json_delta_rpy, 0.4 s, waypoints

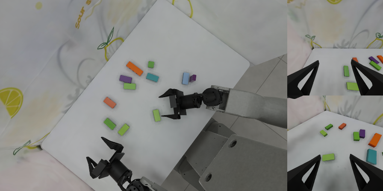R 340 -40 95, 56 63 -54, 69 -72 -12, 81. L 447 248 191, 94 2 -35, 1 -100 -1, 89. Camera 406 17 839, 4 -6 -100, -79 -61 0

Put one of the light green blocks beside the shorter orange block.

{"right": {"position": {"x": -8.9, "y": 48.9, "z": -22.0}, "rotation": {"roll": -13.5, "pitch": 4.6, "yaw": 7.1}, "grip": 0.91}, "left": {"position": {"x": -0.2, "y": -1.4, "z": -2.0}}}
